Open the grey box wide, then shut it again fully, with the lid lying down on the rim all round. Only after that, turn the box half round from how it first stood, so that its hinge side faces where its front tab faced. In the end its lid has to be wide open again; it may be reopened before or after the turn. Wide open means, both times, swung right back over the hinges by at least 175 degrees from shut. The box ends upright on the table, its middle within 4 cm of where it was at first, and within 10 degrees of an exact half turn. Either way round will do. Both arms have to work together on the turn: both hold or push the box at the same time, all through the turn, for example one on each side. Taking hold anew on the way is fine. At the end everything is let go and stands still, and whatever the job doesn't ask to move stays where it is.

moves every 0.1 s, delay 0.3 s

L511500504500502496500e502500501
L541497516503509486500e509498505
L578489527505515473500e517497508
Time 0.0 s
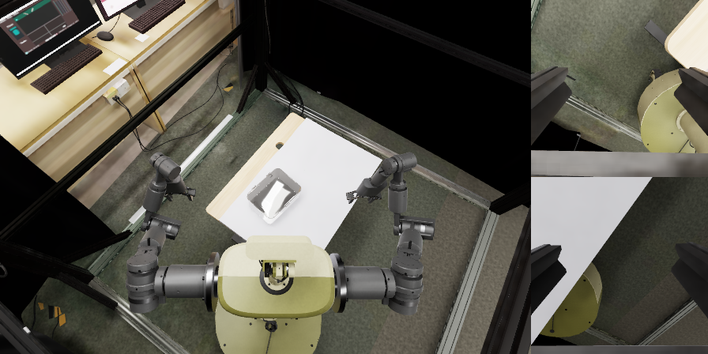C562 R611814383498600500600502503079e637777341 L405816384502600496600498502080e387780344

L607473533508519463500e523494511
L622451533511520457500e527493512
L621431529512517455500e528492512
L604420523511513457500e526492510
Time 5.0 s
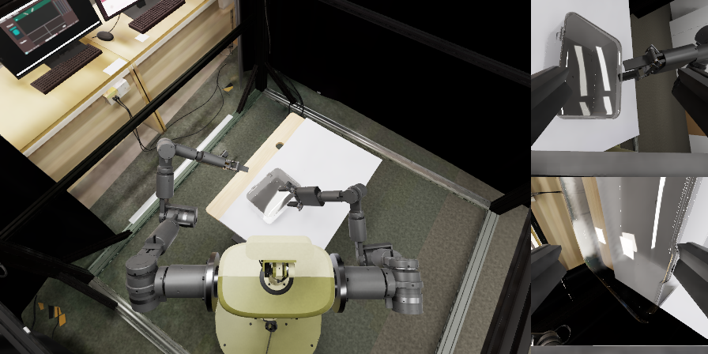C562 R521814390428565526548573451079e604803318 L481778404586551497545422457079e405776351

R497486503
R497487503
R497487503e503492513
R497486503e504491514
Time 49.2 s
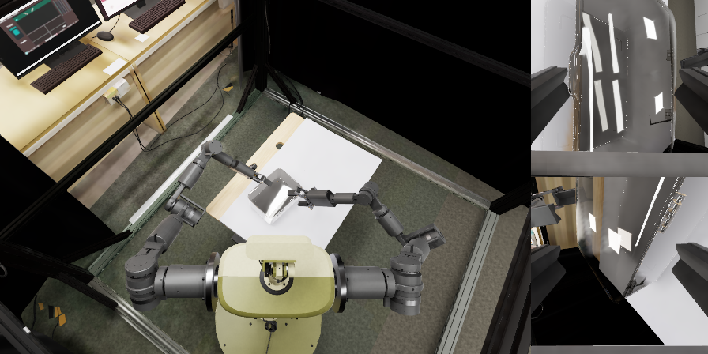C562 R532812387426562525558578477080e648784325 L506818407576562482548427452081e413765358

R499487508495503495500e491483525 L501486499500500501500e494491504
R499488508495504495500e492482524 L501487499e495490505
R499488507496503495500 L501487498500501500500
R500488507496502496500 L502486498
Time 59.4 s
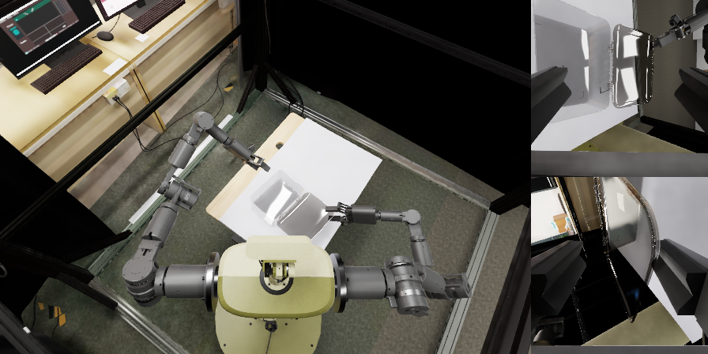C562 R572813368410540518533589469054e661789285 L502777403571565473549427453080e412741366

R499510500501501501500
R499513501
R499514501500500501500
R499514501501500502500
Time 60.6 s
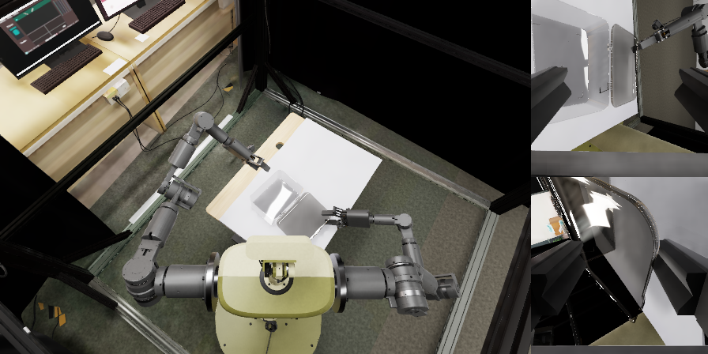C562 R570829369411543517535587465054e655794285 L502777403571565473549427453080e412741366

R508502493
R510501490
R511500490
R510500490
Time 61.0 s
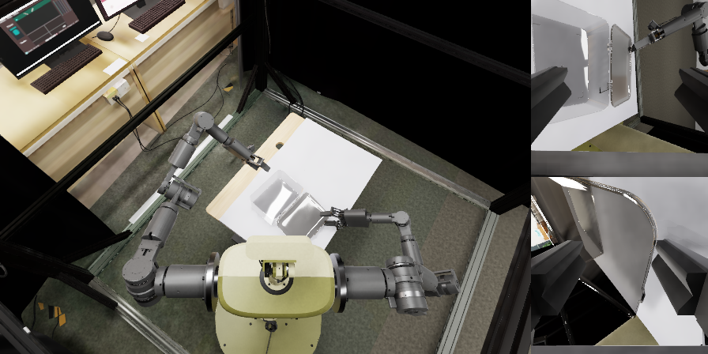C562 R571833369414548515540583461054e656793287 L502777403571565473549427453080e412741366

R508496491
R507492493 Le504504499
R507491494 Le504504499
R506491494
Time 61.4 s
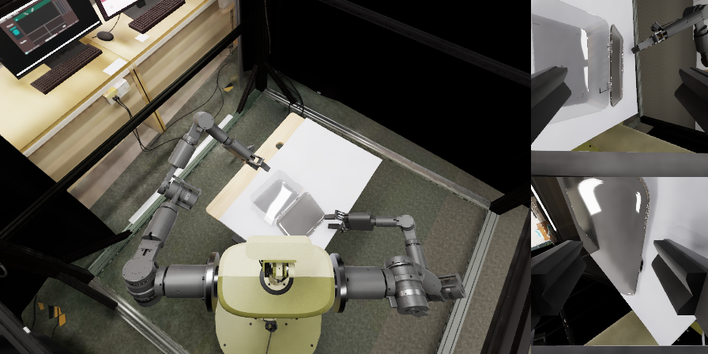C562 R575833365414548515540583461054e658792283 L502777403571565473549427453080e412741366

R504494496
R502494498
R502492498
R502492498
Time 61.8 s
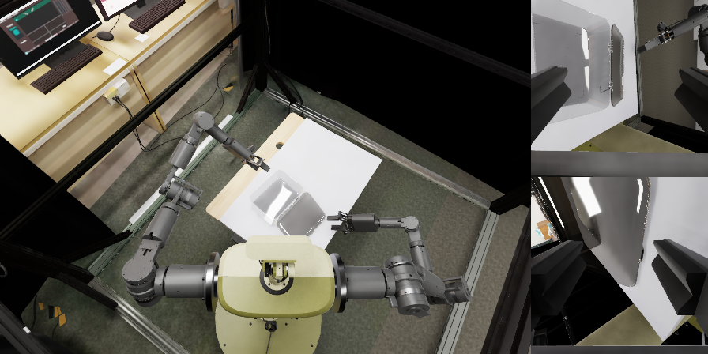C562 R577829363414548515540583461054e661789280 L501777403571565473550427453080e413742366

R501493499e499501501
R501493499e498502501
R501494499
R501495499
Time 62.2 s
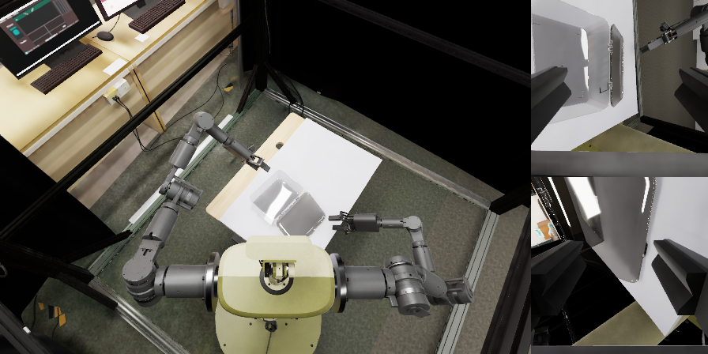C562 R578826362414548515540583461054e662788280 L502777403571565473549427453080e413742366

R500495500
R500495500
R501496499
R501497499
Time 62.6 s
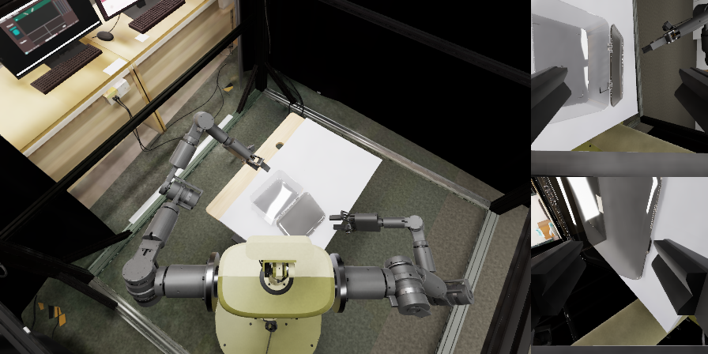C562 R578824362414548515540583461054e662788280 L502777403571565473549427453080e413742366

R500497500
R500497500
R501497499
R501497500
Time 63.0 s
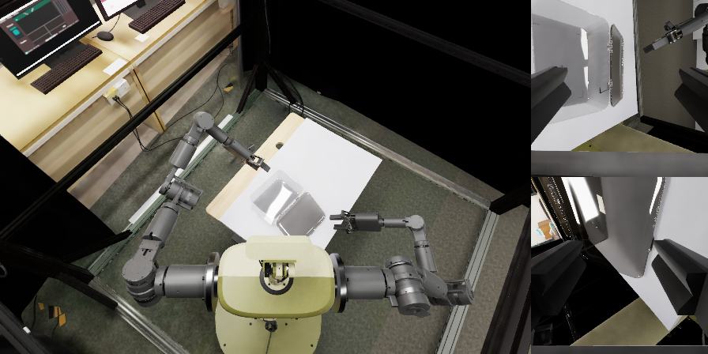C562 R579823361414548515540583461054e663788280 L502777403571565473549427453080e413742366

R500497500
R500498499
R500498499
R500497500
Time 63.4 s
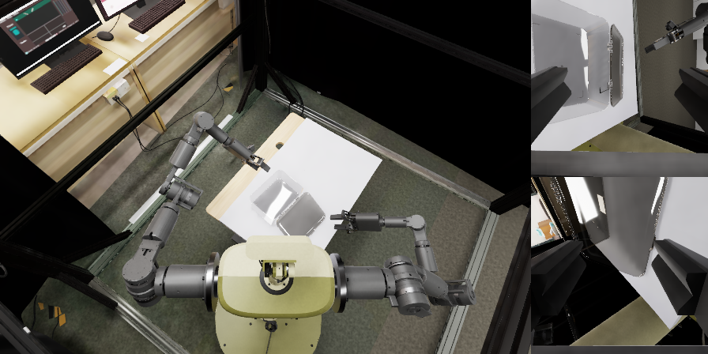C562 R579821361414548515540583461054e663787280 L502777403571565473549427453080e413742366

R500497500
R501498500
R501498500
R500497500
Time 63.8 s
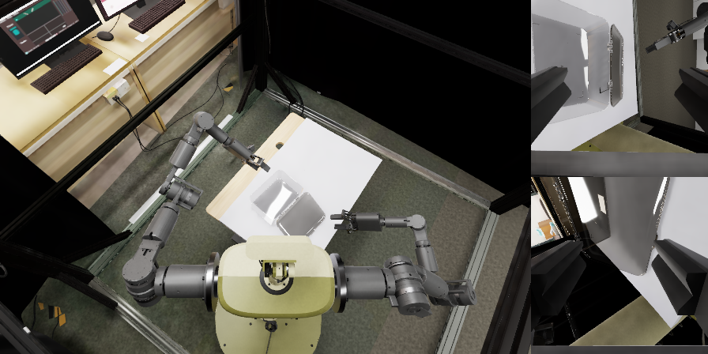C562 R579820361414548515540583461054e664787280 L502777403571565473549427453080e413742366

R500498500
hold
hold
hold
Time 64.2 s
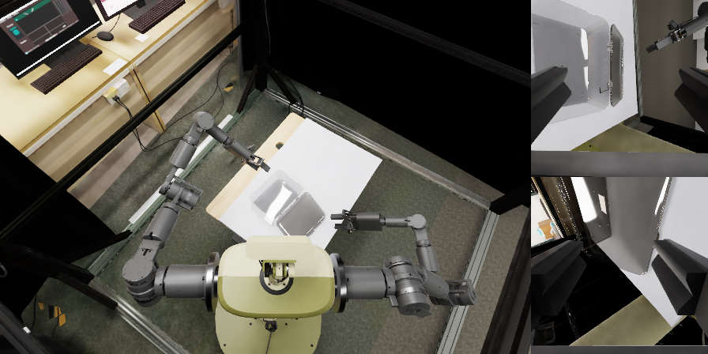C562 R579819361414548515540583461054e664787280 L502777403571565473549427453080e413742366

hold
hold
hold
hold
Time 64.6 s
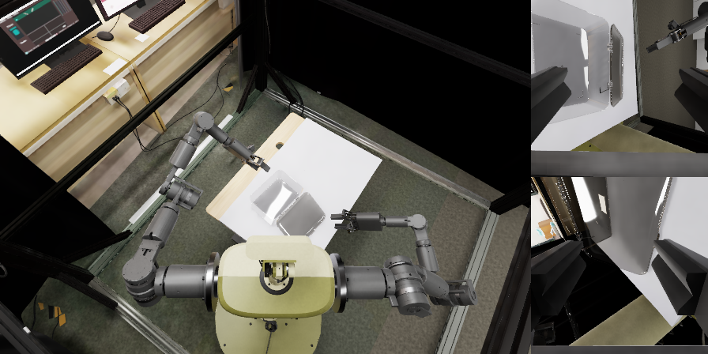C562 R579819361414548515540583461054e664787280 L502777403571565473549427453080e413742366

hold
hold
hold
hold
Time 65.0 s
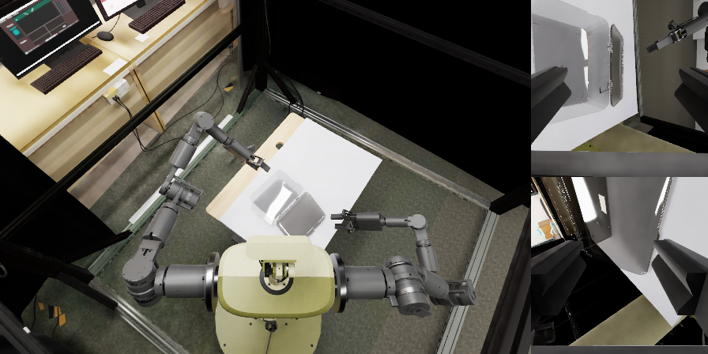C562 R579819361414548515540583461054e664787280 L502777403571565473549427453080e413742366

hold
hold
hold
hold
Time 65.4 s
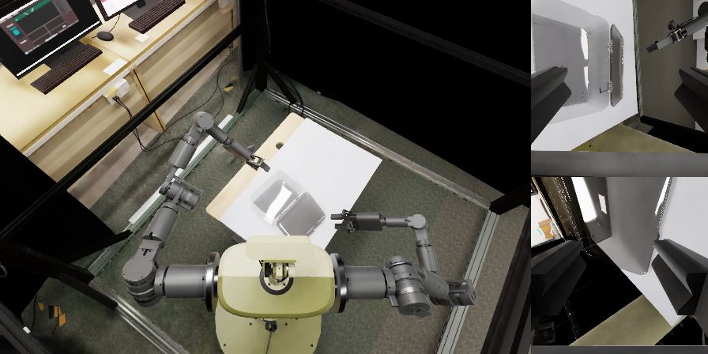C562 R579819361414548515540583461054e664787280 L502777403571565473549427453080e413742366

done
